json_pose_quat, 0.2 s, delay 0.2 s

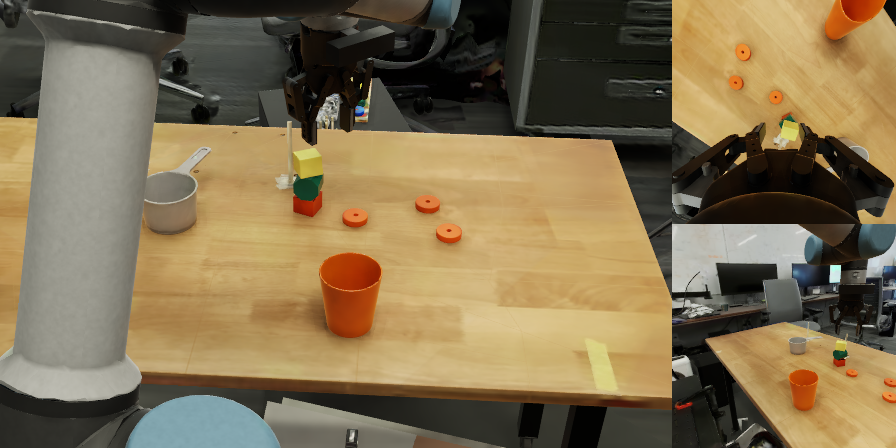R 663 -10 147, -1 1 -100, -70 72 1, 54. Camera -432 -143 757, 81 9 -58, 11 -99 0
{"arm": {"position": [0.663, -0.010, 0.147], "rotation": [0.003, 0.377, -0.926, -0.004], "gripper": 0.054}}

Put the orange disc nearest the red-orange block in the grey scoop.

{"arm": {"position": [0.661, -0.016, 0.154], "rotation": [-0.001, 0.398, -0.918, -0.003]}}
